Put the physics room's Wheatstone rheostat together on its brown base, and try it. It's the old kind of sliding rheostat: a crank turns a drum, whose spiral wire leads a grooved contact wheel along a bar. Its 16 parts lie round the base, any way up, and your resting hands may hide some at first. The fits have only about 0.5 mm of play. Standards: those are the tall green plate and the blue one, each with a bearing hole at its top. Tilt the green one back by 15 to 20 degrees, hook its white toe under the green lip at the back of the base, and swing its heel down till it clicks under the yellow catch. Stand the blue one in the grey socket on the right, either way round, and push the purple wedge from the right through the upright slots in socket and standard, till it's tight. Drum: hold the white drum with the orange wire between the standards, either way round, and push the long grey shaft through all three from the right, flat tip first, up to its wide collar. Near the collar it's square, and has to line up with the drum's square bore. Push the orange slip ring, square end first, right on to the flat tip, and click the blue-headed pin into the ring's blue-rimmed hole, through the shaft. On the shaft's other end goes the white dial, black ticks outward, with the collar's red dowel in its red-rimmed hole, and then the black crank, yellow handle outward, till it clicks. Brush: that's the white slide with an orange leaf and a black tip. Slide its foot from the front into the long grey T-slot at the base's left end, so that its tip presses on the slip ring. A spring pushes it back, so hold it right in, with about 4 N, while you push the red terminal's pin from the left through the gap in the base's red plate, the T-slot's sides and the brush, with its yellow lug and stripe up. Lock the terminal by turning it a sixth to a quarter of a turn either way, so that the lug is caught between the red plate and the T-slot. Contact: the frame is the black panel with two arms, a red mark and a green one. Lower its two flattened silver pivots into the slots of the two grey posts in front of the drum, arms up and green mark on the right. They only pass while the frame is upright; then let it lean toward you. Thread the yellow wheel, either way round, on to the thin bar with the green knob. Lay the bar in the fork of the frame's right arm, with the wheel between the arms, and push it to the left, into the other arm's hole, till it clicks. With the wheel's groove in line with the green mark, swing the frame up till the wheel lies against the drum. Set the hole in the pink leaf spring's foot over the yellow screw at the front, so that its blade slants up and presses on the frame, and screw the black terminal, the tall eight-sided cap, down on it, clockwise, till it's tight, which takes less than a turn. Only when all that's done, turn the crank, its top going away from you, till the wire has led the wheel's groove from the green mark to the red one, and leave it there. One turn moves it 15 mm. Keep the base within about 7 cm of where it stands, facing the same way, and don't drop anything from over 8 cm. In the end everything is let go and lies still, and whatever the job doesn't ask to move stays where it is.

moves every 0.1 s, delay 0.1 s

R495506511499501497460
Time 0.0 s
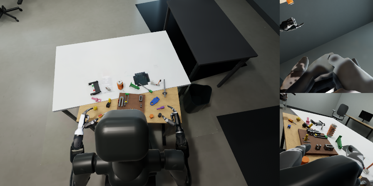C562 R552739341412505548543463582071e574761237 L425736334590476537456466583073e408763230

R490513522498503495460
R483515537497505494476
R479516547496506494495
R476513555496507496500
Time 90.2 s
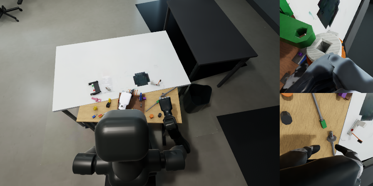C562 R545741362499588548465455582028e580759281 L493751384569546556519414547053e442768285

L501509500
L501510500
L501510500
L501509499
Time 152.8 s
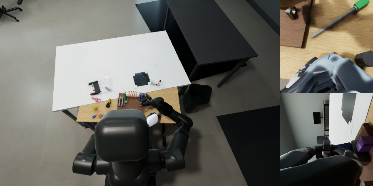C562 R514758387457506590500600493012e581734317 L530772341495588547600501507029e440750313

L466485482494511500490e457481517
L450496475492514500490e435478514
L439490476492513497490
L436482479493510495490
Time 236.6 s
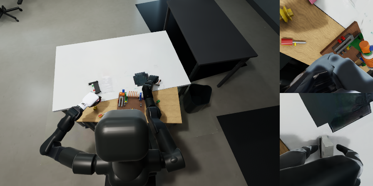C562 R533772427504598521519479596034e527725332 L431741362549587509559459570000e370730277

hold
hold
R501500500500501500469
R501499501500501500469
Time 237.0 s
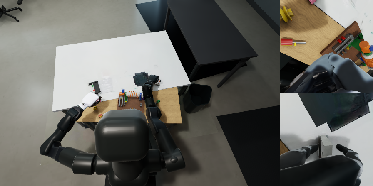C562 R534771428505598521520478596016e527725332 L431741362549587509559459570000e370730277

R498500501500500501489
R498499500500499500489
R499499500500500499489
hold
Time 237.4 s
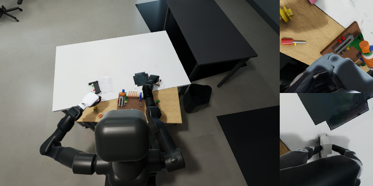C562 R534771428504598521521478595016e527724332 L431741362549587509559459570000e370730277

R498502500
R499499500
Re501503499
hold
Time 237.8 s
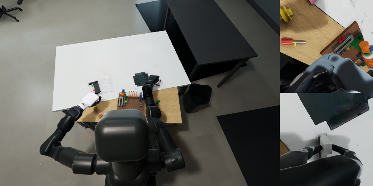C562 R533771428504598521521478595016e527724332 L431741362549587509559459570000e370730277

hold
hold
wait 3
R501491500
R501482500
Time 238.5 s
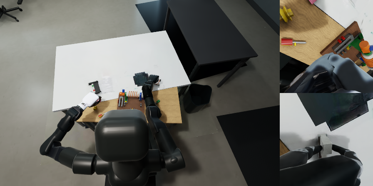C562 R534770427504598520522479595016e527724332 L431741362549587509559459570000e370730277

R503470502502500500490
R504464503503499500490
R510452501507499500490
R514443498510498500490
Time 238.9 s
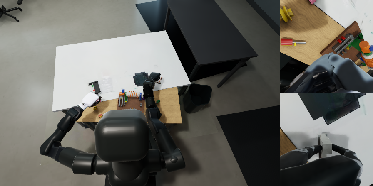C562 R536757428503597523521477595016e527728330 L431741362549587509559459570000e370730277

R505440490512494500490e495519487
R493444483512489499490e493520485
R473453475510485499490
R461462470509482498490
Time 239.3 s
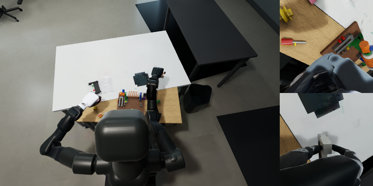C562 R536736424501593537511464592016e526733326 L431741362549587509559459570000e370730277

R451469468508480497490
R448474468507479496490e503516487
R445479469505478496490e509514491
R448483470506478493490
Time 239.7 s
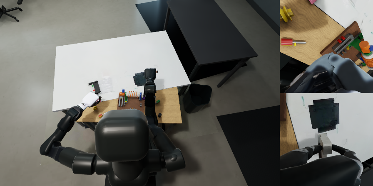C562 R511722410490589545479454586016e524739320 L431741362549587509559459570000e370730277

R452489471506479492490
R447494470505478492490e511508496
R443504468504476492490e517509497
R449511468504476491490
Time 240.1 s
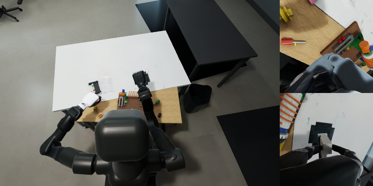C562 R489719396484586548449451571016e526743318 L431741362549587509559459570000e370730277

R459522467501478491490
R459528464500477491490e520510494
R462535461498477492490e526510495
R472539462498479491490
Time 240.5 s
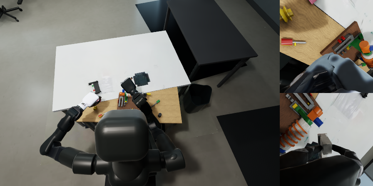C562 R471728381478588542424457549016e532747316 L431741362549587509559459570000e370730277

R481543461496481492490
R480544457494480493490e525509492
R483546454493481494490e529507494
R491546457493482494490
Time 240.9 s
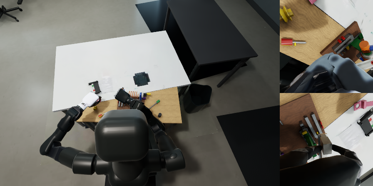C562 R463742366475592531411466531016e538750313 L431741362549587509559459570000e370730277

R497545457491484495490
R498545455489484496490
R500539460490486497490e527500498
R503534468491489497490e529494504
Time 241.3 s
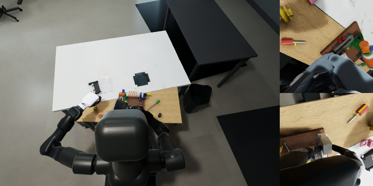C562 R460759345474596510404473510016e547753310 L431741362549587509559459570000e370730277

R509526486494493496490
R509517498495496498490
R506508507497498499490e515485515
R504504512e515481520
